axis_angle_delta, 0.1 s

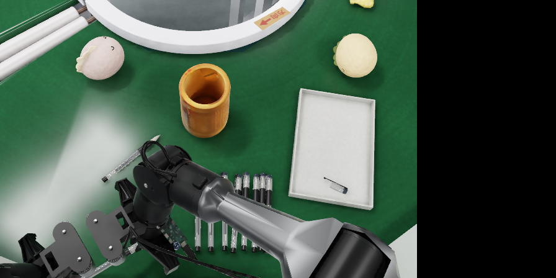R 213 92 68, -17 25 -95, -84 -54 1, 12. L 150 188 70, 21 -31 -93, 82 57 0, 5. Camera 7 -9 850, 45 -1 -89, 0 -100 2

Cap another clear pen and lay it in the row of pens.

right position: 0.1 -0.2 0.1; rotation: 0.83 0.29 -0.48 0.2; gripper: 2.6
left position: 0.0 0.1 0.0; rotation: -0.64 -0.76 0.13 1.0; gripper: 0.0
